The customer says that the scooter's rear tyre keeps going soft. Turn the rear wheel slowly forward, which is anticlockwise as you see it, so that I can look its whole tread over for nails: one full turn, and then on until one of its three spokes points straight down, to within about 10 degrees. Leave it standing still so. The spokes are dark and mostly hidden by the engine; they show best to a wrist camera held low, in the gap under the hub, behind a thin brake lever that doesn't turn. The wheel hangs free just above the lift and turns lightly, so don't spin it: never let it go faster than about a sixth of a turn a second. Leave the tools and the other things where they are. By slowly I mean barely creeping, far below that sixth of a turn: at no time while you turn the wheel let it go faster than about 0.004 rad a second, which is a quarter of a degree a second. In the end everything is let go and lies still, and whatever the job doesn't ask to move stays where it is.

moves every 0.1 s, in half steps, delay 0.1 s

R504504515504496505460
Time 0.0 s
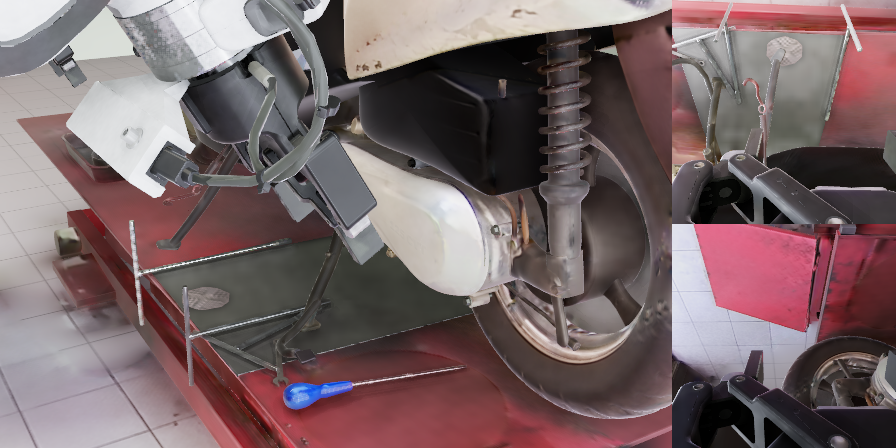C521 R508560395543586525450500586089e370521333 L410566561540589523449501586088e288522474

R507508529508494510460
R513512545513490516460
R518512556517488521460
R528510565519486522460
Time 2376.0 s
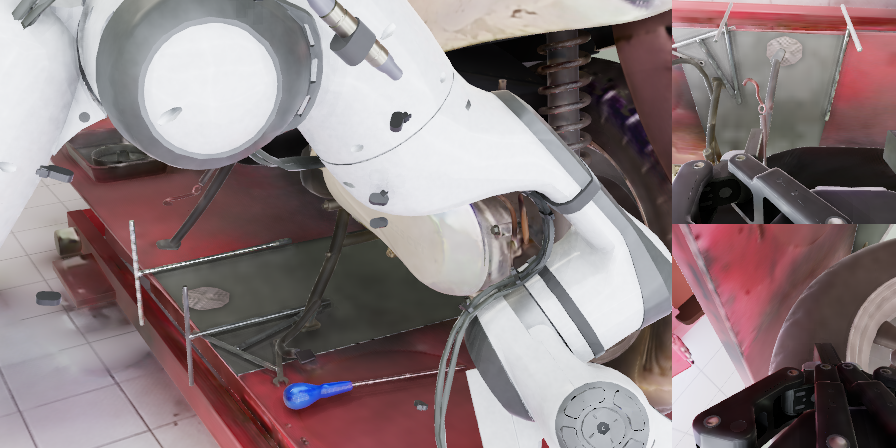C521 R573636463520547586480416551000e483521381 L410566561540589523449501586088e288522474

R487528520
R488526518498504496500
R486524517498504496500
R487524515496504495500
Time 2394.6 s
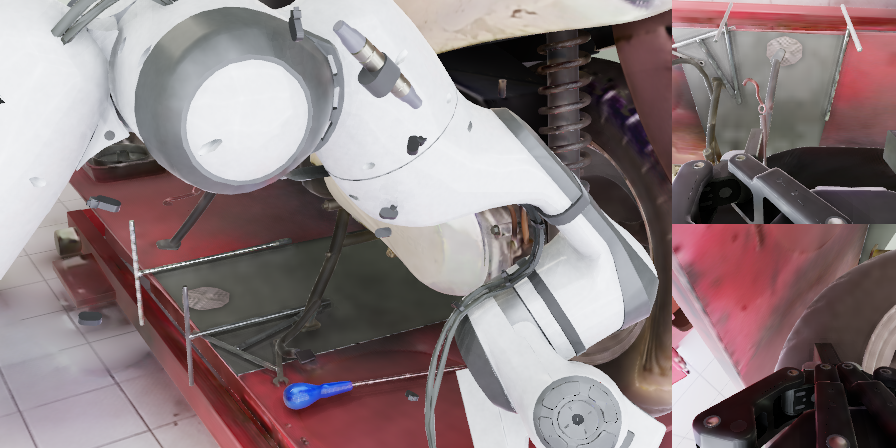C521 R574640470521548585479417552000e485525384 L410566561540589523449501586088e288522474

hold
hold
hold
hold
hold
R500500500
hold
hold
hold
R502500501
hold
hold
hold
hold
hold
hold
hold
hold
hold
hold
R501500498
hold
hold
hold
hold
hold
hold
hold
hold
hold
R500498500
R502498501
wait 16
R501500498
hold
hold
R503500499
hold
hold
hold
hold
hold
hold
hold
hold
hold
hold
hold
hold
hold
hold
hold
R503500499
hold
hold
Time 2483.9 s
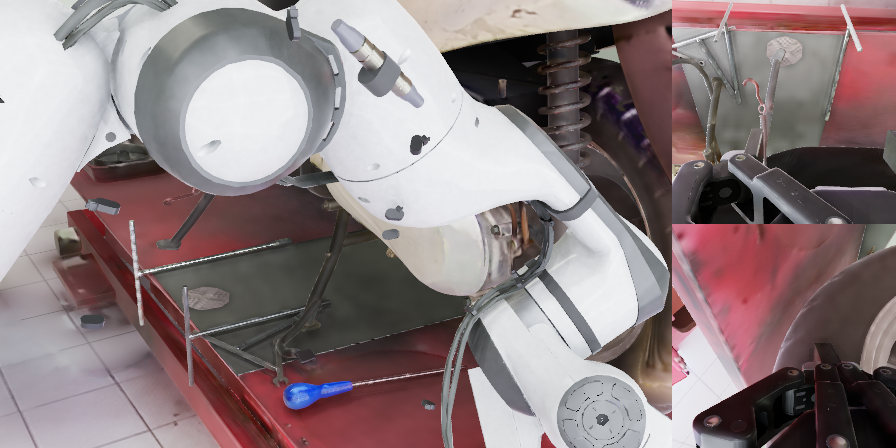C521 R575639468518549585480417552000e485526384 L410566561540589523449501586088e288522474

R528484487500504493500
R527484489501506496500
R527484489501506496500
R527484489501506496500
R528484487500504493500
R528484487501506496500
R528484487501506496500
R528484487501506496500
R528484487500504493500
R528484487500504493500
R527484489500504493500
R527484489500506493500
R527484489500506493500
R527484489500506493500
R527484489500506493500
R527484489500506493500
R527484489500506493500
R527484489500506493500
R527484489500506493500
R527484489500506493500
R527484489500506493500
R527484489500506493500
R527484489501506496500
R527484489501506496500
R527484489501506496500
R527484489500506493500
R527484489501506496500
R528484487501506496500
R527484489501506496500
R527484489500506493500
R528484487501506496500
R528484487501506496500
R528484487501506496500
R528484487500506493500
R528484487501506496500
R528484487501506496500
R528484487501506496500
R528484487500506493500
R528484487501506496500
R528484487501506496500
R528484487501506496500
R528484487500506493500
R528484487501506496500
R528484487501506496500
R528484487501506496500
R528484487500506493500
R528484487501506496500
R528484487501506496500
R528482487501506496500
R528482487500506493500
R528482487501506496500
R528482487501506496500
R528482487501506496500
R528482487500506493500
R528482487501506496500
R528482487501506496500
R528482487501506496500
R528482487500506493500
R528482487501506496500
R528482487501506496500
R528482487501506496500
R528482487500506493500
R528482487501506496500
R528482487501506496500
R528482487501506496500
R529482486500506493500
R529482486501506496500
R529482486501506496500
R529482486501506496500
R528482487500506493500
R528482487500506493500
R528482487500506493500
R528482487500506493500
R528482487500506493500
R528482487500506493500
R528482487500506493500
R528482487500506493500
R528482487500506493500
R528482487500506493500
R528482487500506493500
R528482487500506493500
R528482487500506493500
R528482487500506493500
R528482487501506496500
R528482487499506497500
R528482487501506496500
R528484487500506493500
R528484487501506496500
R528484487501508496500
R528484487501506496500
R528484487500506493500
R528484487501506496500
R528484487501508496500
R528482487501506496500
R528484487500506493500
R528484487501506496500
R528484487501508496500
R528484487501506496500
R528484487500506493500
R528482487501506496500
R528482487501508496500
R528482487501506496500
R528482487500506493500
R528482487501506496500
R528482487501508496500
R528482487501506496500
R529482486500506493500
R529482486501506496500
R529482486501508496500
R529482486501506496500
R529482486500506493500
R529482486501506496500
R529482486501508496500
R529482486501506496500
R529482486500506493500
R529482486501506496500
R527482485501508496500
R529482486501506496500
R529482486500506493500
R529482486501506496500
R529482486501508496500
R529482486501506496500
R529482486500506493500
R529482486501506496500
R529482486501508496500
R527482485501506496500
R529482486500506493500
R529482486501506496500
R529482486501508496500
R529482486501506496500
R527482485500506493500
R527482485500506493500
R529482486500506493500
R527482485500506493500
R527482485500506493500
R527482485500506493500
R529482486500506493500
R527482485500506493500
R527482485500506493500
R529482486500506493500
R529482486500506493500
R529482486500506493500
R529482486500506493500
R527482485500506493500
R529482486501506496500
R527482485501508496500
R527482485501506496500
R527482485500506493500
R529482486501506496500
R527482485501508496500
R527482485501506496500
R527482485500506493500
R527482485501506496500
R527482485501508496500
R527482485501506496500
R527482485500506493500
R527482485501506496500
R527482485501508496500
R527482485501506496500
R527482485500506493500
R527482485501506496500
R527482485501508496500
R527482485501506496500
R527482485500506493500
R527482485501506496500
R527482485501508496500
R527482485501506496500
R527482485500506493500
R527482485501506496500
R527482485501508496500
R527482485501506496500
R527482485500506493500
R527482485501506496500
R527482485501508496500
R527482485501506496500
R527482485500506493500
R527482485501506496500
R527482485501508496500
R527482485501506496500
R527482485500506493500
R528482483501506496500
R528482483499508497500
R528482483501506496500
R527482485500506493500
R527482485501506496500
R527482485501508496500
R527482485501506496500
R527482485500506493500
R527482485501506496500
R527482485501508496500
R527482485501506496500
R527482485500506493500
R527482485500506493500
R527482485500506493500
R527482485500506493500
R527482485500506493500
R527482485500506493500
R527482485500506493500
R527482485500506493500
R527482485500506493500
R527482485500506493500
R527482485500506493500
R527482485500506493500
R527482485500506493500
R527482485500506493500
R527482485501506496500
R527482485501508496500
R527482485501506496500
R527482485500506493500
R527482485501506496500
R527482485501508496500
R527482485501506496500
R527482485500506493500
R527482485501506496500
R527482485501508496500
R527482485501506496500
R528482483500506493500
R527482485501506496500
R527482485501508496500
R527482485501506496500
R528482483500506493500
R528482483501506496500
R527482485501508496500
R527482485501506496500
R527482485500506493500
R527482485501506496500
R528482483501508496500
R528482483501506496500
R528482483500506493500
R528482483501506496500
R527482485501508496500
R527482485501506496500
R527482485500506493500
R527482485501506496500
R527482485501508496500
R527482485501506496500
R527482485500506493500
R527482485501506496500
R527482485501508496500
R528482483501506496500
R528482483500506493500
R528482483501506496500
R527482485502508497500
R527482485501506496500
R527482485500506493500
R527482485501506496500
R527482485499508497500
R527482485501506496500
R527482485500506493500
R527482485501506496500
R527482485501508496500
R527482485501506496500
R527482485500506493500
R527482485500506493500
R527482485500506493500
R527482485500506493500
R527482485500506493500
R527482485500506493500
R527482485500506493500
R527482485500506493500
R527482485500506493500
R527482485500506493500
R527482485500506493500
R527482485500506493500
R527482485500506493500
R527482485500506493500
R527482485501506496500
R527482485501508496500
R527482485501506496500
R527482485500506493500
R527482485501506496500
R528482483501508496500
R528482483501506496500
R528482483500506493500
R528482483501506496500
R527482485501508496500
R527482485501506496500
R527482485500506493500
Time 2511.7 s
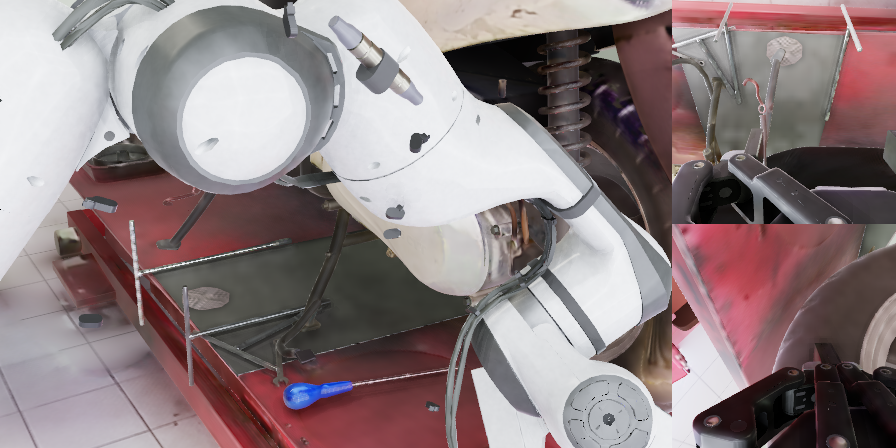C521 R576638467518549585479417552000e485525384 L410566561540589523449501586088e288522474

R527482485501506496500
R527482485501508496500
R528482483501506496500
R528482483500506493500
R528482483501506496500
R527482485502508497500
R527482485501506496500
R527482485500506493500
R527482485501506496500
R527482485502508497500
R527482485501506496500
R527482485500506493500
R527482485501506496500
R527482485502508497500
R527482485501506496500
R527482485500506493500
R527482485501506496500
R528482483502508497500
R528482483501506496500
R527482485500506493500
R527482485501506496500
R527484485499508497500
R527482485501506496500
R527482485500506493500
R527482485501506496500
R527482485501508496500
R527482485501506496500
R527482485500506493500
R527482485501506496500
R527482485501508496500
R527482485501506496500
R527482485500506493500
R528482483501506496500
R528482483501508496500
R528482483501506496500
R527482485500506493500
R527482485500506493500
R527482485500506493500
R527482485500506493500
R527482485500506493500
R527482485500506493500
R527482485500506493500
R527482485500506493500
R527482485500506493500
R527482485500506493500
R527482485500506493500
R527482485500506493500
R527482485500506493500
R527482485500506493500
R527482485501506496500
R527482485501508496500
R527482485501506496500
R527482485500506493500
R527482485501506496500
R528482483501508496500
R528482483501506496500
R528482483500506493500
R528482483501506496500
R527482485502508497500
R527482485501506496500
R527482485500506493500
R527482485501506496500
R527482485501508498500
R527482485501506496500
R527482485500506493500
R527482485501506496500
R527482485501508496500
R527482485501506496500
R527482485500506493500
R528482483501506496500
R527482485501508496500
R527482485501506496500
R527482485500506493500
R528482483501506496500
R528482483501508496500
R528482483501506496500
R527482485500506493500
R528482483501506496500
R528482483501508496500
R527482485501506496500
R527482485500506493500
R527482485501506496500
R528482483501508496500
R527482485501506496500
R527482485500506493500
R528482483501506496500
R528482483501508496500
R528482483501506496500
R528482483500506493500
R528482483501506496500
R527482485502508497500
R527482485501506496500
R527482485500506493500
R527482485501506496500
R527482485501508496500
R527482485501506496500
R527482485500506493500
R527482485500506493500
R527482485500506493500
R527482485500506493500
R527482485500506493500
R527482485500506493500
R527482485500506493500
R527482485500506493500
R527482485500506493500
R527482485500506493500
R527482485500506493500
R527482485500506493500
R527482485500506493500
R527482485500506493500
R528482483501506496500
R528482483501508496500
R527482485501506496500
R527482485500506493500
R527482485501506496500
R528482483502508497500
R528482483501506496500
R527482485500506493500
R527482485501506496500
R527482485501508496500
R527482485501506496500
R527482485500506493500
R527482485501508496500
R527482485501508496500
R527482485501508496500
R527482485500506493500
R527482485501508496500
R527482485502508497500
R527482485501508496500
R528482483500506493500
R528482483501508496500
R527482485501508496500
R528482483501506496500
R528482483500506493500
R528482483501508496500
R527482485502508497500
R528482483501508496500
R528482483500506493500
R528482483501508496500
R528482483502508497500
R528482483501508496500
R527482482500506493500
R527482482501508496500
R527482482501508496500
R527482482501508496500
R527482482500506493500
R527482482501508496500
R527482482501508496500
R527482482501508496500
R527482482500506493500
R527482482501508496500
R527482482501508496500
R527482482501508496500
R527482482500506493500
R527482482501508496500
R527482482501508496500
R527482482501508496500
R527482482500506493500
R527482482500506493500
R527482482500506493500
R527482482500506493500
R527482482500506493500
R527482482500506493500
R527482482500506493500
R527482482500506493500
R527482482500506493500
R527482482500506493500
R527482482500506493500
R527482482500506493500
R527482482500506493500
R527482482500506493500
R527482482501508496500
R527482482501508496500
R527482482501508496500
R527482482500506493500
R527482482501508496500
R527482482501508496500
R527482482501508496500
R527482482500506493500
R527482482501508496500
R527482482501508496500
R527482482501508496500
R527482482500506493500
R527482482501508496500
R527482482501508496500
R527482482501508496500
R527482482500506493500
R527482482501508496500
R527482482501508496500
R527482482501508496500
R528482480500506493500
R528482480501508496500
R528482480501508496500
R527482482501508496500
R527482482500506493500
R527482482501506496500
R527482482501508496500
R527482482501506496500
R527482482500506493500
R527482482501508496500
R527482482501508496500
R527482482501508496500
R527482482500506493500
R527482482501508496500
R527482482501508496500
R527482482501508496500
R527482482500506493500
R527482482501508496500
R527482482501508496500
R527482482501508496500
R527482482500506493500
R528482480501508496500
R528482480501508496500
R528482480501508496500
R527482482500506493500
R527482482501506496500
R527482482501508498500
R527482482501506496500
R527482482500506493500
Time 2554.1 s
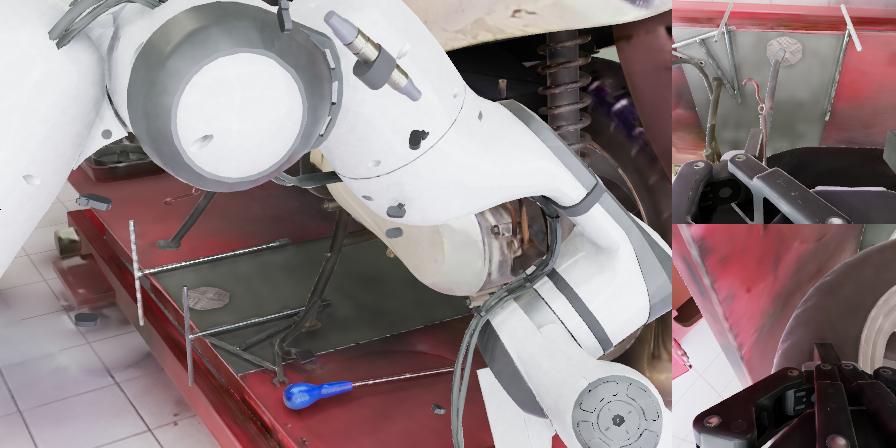C521 R577637465518549586479417552000e485525383 L410566561540589523449501586088e288522474

R527482482501508496500
R527482482501506496500
R527482482500506493500
R527482482501506496500
R527482482501508496500
R527482482501506496500
R527482482500506493500
R527482482501506496500
R527482482501508496500
R527482482501506496500
R527482482500506493500
R527482482501506496500
R527482482501508496500
R527482482501506496500
R527482482500506493500
R527482482501506496500
R527482482501508496500
R527482482501506496500
R527482482500506493500
R527482482501506496500
R527482482501508496500
R527482482501506496500
R525482481500506493500
R525482481501506496500
R525482481501508496500
R525482481501508496500
R525482481500506493500
R525482481501506496500
R525482481501508496500
R525482481501508496500
R524482482500506493500
R525482481501506496500
R525482481499508497500
R525482481501506496500
R524482482500506493500
R526482484501506496500
R524482482501508496500
R526482484501506496500
R524482482500506493500
R524482482500506493500
R526482484500506493500
R524482482500506493500
R526482484500506493500
R526482484500506493500
R524482482500506493500
R524482482500506493500
R524482482500506493500
R524482482500506493500
R524482482500506493500
R524482482500506493500
R524482482500506493500
R524482482500506493500
R524482482501506496500
R524482482501508496500
R524482482501506496500
R526482484500506493500
R524482482501506496500
R527482482501508496500
R527482482501506496500
R525482481500506493500
R525482481501506496500
R525482481501508496500
R524482482501506496500
R524482482500506493500
R526482484501506496500
R525482481501508496500
R525482481501506496500
R524482482500506493500
R525482481501506496500
R524482482501508496500
R524482482501506496500
R524482482500506493500
R525482481501506496500
R525482481499508497500
R525482481501506496500
R526482484500506493500
R526482484501506496500
R526482484501508496500
R526482484501506496500
R526482484500506493500
R526482484501506496500
R524482482501508496500
R526482484501506496500
R524482482500506493500
R526482484501506496500
R525482481501508496500
R525482481501506496500
R525482481500506493500
R525482481501506496500
R526482484501508496500
R524482482501506496500
R524482482500506493500
R526482484501506496500
R525482481501508496500
R525482481501506496500
R525482481500506493500
R525482481501506496500
R525482481501508496500
R525482481501506496500
R524482482500506493500
R526482484500506493500
R526482484500506493500
R524482482500506493500
R524482482500506493500
R524482482500506493500
R524482482500506493500
R526482484500506493500
R524482482500506493500
R524482482500506493500
R526482484500506493500
R524482482500506493500
R524482482500506493500
R526482484500506493500
R524482482501506496500
R525482481499508497500
R525482481501506496500
R524482482500506493500
R526482484499506494500
R524482482501508496500
R524482482499506494500
R524482482500506493500
R524482482499506494500
R526482484501508496500
R524482482499506494500
R526482484500506493500
R524482482501506496500
R526482484501508496500
R526482484501506496500
R526482484500506493500
R527482482501506496500
R525482481501508496500
R525482481501506496500
R524482482500506493500
R524482482501506496500
R524482482499508497500
R524482482499506494500
R527482482500506493500
R525482481499506494500
R524482482501508496500
R526482484501506496500
R526482484500506493500
R524482482501506496500
R526482484501508496500
R526482484501506496500
R524482482500506493500
R524482482501506496500
R525482481501508496500
R525482481501506496500
R524482482500506493500
R525482481501506496500
R524482482501508496500
R526482484501506496500
R526482484500506493500
R525482481499506494500
R525482481501508496500
R524482482501506496500
R526482484500506493500
R526482484501508496500
R524482482499508497500
R526482484501508496500
R526482484500506493500
R526482484500506493500
R524482482500506493500
R524482482500506493500
R524482482500506493500
R524482482500506493500
R524482482500506493500
R524482482500506493500
R524482482500506493500
R524482482500506493500
R524482482500506493500
R524482482500506493500
R526482484500506493500
R524482482500506493500
R524482482499506494500
R525482481501508496500
R525482481499506494500
R526480484500506493500
R524482482501506496500
R526482484501508496500
R526482484501508496500
R526482484500506493500
R526482484501508496500
R524482482501508496500
R526482484501508496500
R524482482500506493500
R525480481501506496500
R525480481501508496500
R527480482501508496500
R526482484500506493500
R526482484501506496500
R526482484501508496500
R526482484501506496500
R526482484500506493500
R526480484501506496500
R526482484501508496500
R526480484501506496500
R526480484500506493500
R526480484501508496500
R526480484501508496500
R524480482501508496500
R524480482500506493500
R525480481501508496500
R525480481501508496500
R525480481501508496500
R526480484500506493500
R526480484501506496500
R524480482499508497500
R526480484501506496500
R524480482500506493500
R526482484501506496500
R526482484501508496500
R526480484501506496500
R526480484500506493500
R526480484501506496500
R524480482501508496500
R526480484501506496500
R526480484500506493500
R526480484501506496500
R524480482501508496500
R526480484501506496500
R524480482500506493500
R524480482500506493500
R526480484500506493500
R524480482500506493500
R526480484500506493500
R526480484500506493500
R524480482500506493500
R526480484500506493500
R526480484500506493500
R526480484500506493500
R526480484500506493500
R526480484500506493500
R526480484500506493500
R524480482500506493500
R526480484501506496500
R524480482501508496500
R526480484501506496500
R526480484500506493500
R526480484501506496500
R524480482501508496500
R526480484501508496500
R524480482500506493500
R524480482501506496500
R525480481501508496500
R527480482501508496500
R524480482500506493500
R527480482501508496500
R525480481501508496500
R525480481501506496500
R525480481500506493500
R527480482501508496500
R526480484501508496500
R526480484501508496500
R526480484500506493500
R526480484501508496500
R526480484501508496500
R526480484501508496500
R526480484500506493500
R526480484501508496500
R524480482501508496500
R524480482501508496500
R526480484500506493500
R525480481501508496500
R525480481501508496500
R525480481501508496500
R525480481500506493500
R527480482501508496500
